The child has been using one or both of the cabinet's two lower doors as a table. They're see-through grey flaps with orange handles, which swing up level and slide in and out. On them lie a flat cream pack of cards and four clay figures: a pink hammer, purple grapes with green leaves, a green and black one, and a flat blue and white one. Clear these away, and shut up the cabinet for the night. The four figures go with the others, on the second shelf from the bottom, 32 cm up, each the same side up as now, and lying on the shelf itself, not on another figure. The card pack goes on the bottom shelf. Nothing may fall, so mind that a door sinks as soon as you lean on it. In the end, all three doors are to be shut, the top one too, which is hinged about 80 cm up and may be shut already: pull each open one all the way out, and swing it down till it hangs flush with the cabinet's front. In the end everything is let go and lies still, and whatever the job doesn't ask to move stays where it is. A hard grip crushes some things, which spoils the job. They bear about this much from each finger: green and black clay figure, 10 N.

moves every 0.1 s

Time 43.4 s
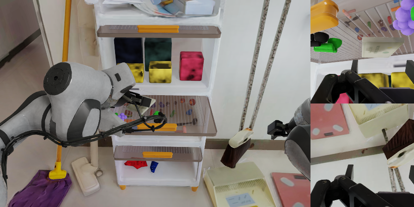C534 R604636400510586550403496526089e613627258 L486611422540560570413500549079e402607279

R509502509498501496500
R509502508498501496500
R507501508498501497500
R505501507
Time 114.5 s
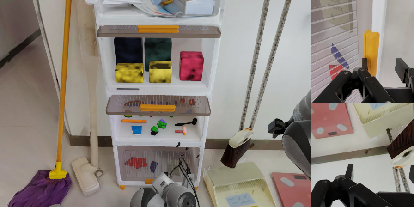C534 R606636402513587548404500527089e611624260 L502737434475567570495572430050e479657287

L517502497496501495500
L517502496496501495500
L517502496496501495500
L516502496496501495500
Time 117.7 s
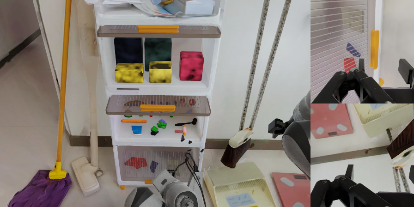C534 R606636402513587548404500527089e611624260 L510711417489569572494571430060e460645271

L473415481501505499500
L474416481501505499500
L475417481501505498500
L476417481502505498500
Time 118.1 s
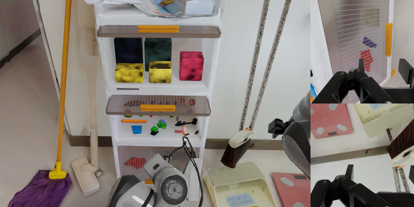C534 R606636402513587548404500527089e611624260 L507687412497569572491572431060e447639265

L477416482503504498500e457504480
L478414484505504498500e463511482
L478411487508503498500
L479409489510502498500
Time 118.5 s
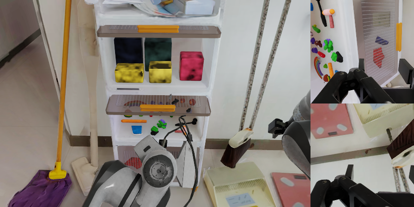C534 R606636402513587548404500527089e611624260 L505664409505567574489574433060e437636262

L481409489511501498500
L483408489511501497500
L484408489511501497500
L484409489511501497500
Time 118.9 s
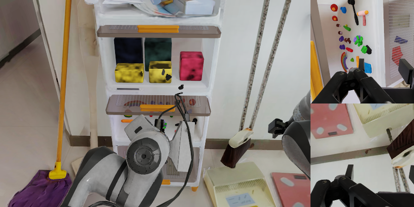C534 R606636402513587548404500527089e611624260 L503642408511561579489580440060e434638260

L484419489510500497500
L484428490508499498500e492500498
L484444496507498497500e496497500
L486456502505498497500
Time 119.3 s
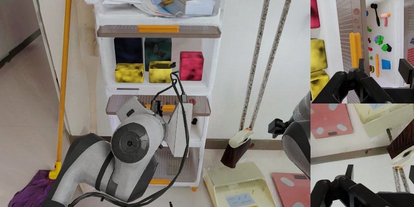C534 R606636402513587548404500527089e611624260 L502621406516553583491585448060e433636261

L488474513504497495500
L491486523503497494500
L493495528502497494500
L494501528501498495500
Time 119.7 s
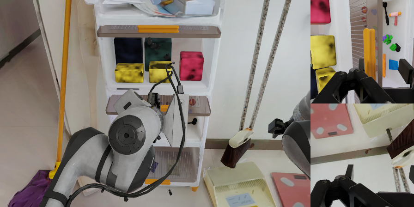C534 R606636402513587548404500527089e611624260 L501618411517550585494587450060e435634262

L495504523500499496500
L495502516501499496500
L496501511501500497500
L495499508
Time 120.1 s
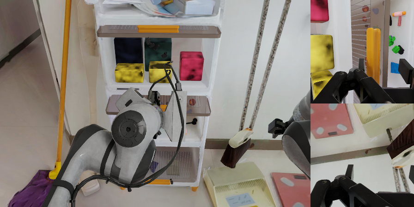C534 R606636402513587548404500527089e611624260 L502621418517550585497586449060e438629266

L495498507
L494498507
L494498507
L494498507
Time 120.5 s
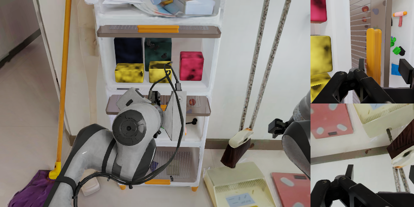C534 R606636402513587548404500527089e611624260 L502623421518551584497586449060e439627267

L493497505
L493495503
L493494501
L494493499
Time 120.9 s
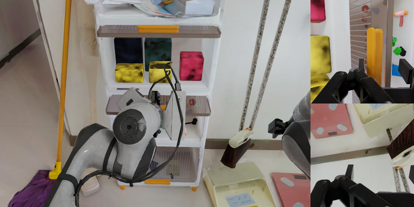C534 R606636402513587548404500527089e611624260 L502624423518551584497586449060e439625268

L494493498
L494493498
L494492498
L493493498
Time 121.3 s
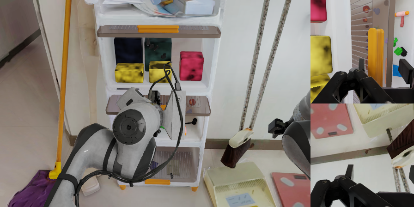C534 R606636402513587548404500527089e611624260 L502623423518550585497586450060e439625268

L493494497
L494496497
L496498496
L499500496
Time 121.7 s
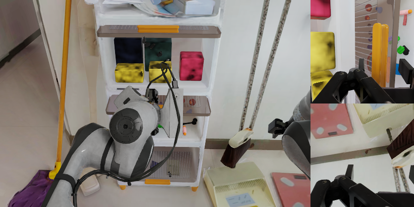C534 R606636402513587548404500527089e611624260 L500622423518549585498587450060e439626268

L500501496
L500501497
hold
hold
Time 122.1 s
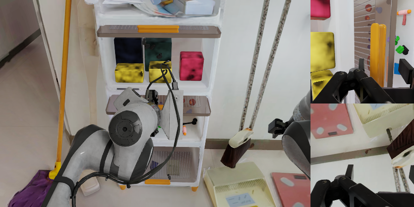C534 R606636402513587548404500527089e611624260 L500622422518549586498587451060e438627267

hold
hold
L501500500499499500460
L501501500499499500460
L501501500499499500460
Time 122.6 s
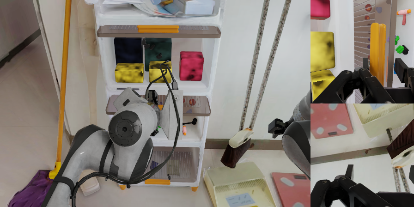C534 R606636402513587548404500527089e611624260 L500622422518549586498587451048e438627267

L501500500499499500460
L501500501500499500462
L501500501500499500466
L501500501500499500466
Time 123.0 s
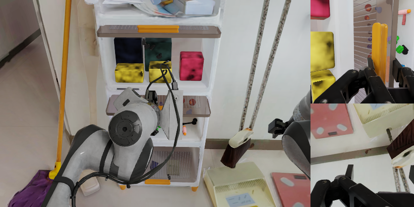C534 R606636402513587548404500527089e611624260 L500622422518549585498587451034e438627267

L501500501500499500466
hold
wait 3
L501500487
L500500473
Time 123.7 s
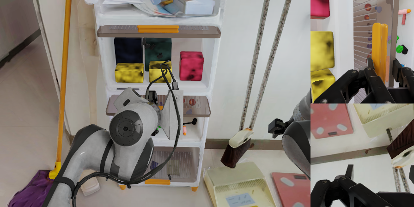C534 R606636402513587548404500527089e611624260 L500622422517549585498587450034e439627267

L500500458
L500500447
L500500442
L500499439501503499490
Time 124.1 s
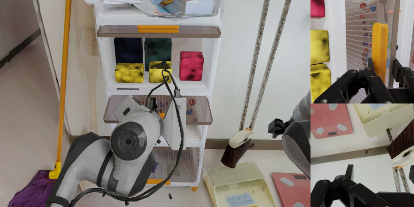C534 R606636402513587548404500527089e611624260 L500622410514550585499586450034e435637261

L500499439501503498490
L500499448501503498490
L500499456501503498490e458516488
L500499464501503498490e459507492
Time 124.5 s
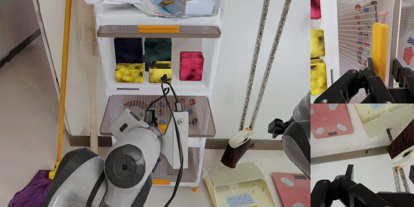C534 R606636402513587548404500527089e611624260 L499622397514550586499587450034e428646256

L501499470500503498490
L501498473500504498490
L501498481500504498490
L501498487500504498490e477496499
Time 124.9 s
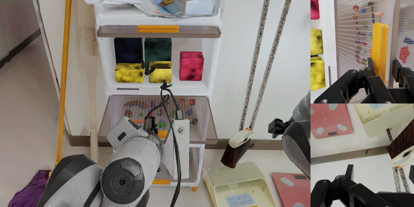C534 R606636402513587548404500527089e611624260 L499622390514550586499587450034e421648255

L502508496499504498516e478489501
L503518502497504498516
L503532505495504498516
L503544509494504499510
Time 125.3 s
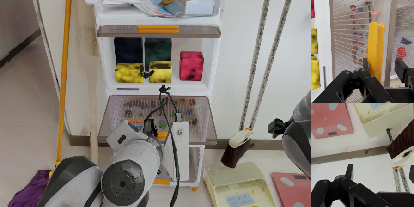C534 R606636402513587548404500527089e611624260 L499626390514551585500585448049e420648255

L504538509495504500500
L505541509494505499500e476475506
L506544508493506498500e476473507
L506547507493506498500
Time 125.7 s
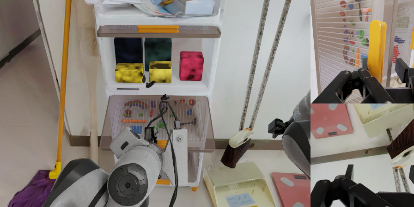C534 R606636402513587548404500527089e611624260 L499637393512555582500583444050e418645255

L506552509493506498500
L506554511494506498500
L506548511495506498500
L505547515496505498500
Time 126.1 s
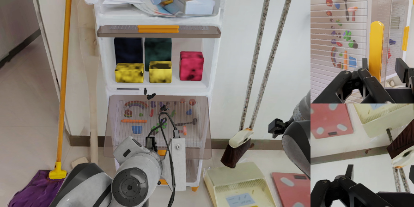C534 R606636402513587548404500527089e611624260 L499648396513559580500580440050e416641256

L505547518497505498500
L504542518498505498500
L504541523498505499500
L504542527498504499500
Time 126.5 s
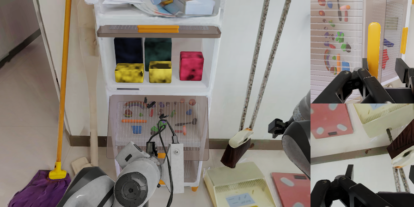C534 R606636402513587548404500527089e611624260 L499660402514559579500580440050e419636259

L503539526498504499500
L503538531498504499500
L503536535497505500500
L503531529497505500500e528460529
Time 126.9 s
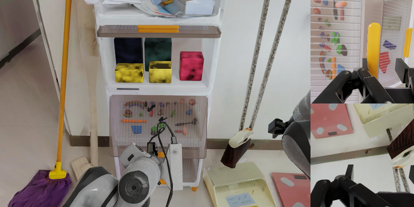C534 R606636402513587548404500527089e611624260 L500668411514559579501580440050e427627264

L503529533497505500500e532457536
L503528536498505501500
L503526538498504501500
L503524538497504501500
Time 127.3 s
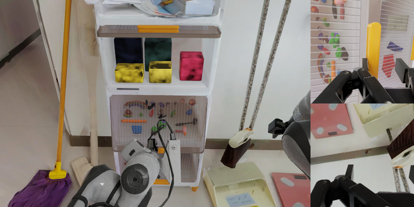C534 R606636402513587548404500527089e611624260 L500673422514558580501581441050e437619272

L503520529496504500500
L503517524496505500500
L503515520497505501500
L503514513498505501500
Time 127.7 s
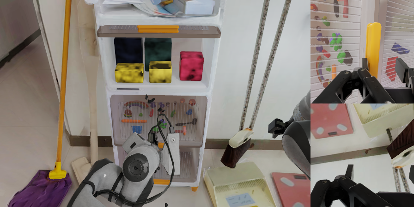C534 R606636402513587548404500527089e611624260 L500674430515560579502580440050e443611281

L503514512498505501500
L503513511498504502500
L503513510498504502500e505483524
L503513507498504502500
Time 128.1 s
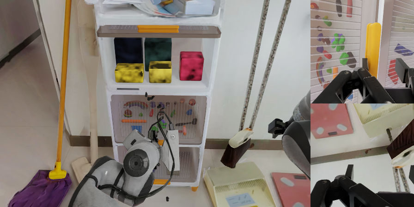C534 R606636402513587548404500527089e611624260 L500675434515560579503579439050e446608286

L503512504499505502500
L503512500499505502500
L503512498498505502500
L503512497498505503500
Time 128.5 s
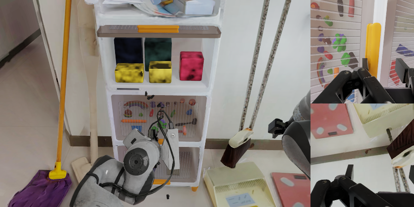C534 R606636402513587548404500527089e611624260 L500675435515559579502580440050e446607288

L503507497498505503500
L503501497498504502500
L503501496498504502500
L503501496498504502500
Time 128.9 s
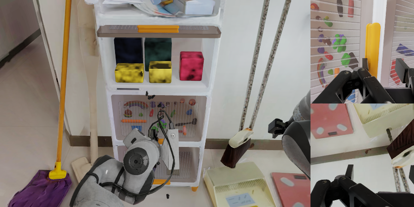C534 R606636402513587548404500527089e611624260 L500675435515560579501580440050e446607288

L503501496498504501500
L502501496498504501500
L502501496498503501500
L502501496499503501500e495496501
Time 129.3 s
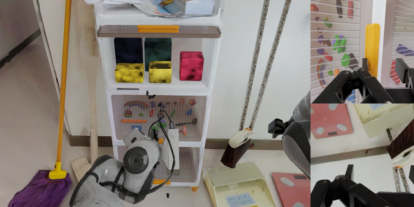C534 R606636402513587548404500527089e611624260 L501675435516560578500579439050e446607288

L502501496499503501500
L502501496
L501501497
L500501498
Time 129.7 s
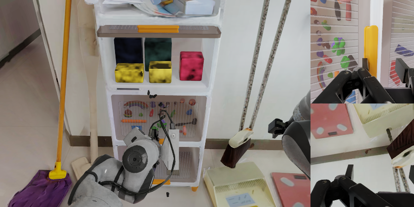C534 R606636402513587548404500527089e611624260 L501675435517561577498579438050e445606289

hold
hold
hold
hold
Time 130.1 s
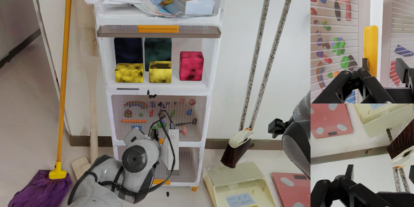C534 R606636402513587548404500527089e611624260 L501675434518561577498579438050e444606288

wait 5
L499495491
L499488482
L499479469
L497471461
L494457464502500500510
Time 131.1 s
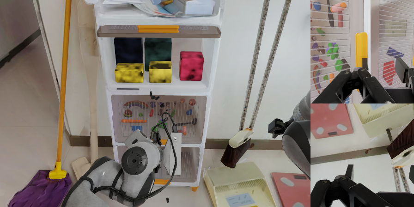C534 R606636402513587548404500527089e611624260 L504673426520564574495576435051e438609282

L489444473504500499510
L486427483504502499508
L486417489503504500500
L487409492502506501500
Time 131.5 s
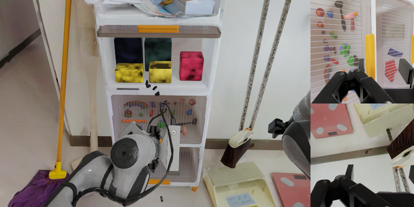C534 R606636402513587548404500527089e611624260 L503660419524564573494576435060e429615272

L490428496502504501500
L492427496502505501500
L492425495502506502500
L492414493502507502500e493501498
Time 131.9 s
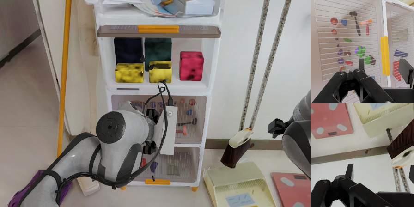C534 R606636402513587548404500527089e611624260 L502642416530565570489575435060e423615271

L492430495502505502500e497502498
L491427494502505502500
L490424493502505503500
L489412493502505502500
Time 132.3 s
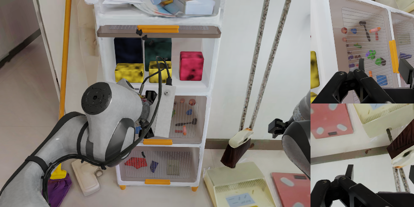C534 R606636402513587548404500527089e611624260 L502621413537565566483575435060e421613272

L489428497502503502500
L489427499502503501500
L489424503503501501500
L488413504505500500500
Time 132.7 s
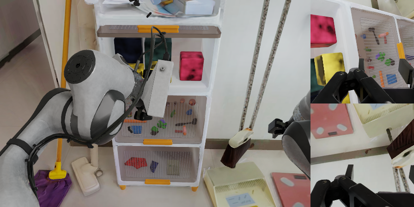C534 R606636402513587548404500527089e611624260 L502605410542565564480575437060e419611274

L488429506505498501500
L486426508506496500500
L485423510507494499500
L483411511509492498500
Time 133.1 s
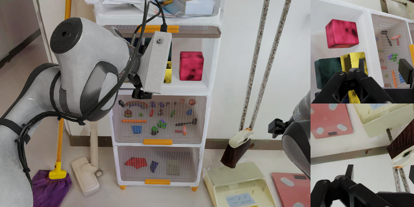C534 R606636402513587548404500527089e611624260 L502584411545560566482579441060e420607278

L483428509507492498500
L483426509507491498500
L484428508506491497500
L483423508507490497500
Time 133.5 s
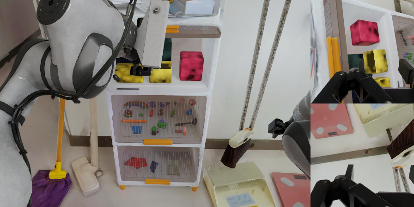C534 R606636402513587548404500527089e611624260 L501569412546555570485582445060e423604282

L481432509506489497500
L479442510505488497500
L476462515502486498500
L473476518500485499500
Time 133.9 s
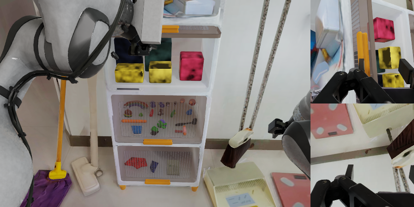C534 R606636402513587548404500527089e611624260 L500555415545550574491585448060e426601286

L475488522500486500500
L479494522501487501500
L482495520501489501500
L484493516502490500500
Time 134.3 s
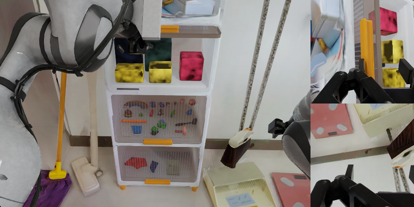C534 R606636402513587548404500527089e611624260 L497558422540553575494583444060e428599289

L485491514503491500500
L486489512504492500500
L486489511505492500500
L486490511505492500500
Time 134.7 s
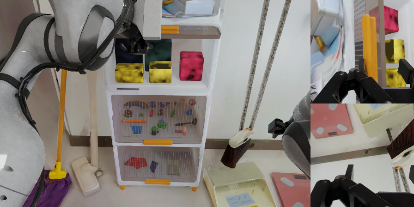C534 R606636402513587548404500527089e611624260 L497559425539554574495582443060e429598291

L486490511505492501500
L485490511505492501500
L485489509505493501500
L485487507505493501500
